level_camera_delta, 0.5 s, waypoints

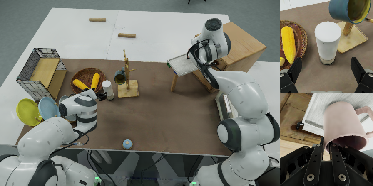R 407 758 816, 25 87 43, -83 -4 55, 12. L -270 942 639, 32 61 73, 92 0 -40, 88. Camera 1126, -1 83 55, 100 1 0

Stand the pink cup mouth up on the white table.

R501502500502501500488 L500500500500500500501
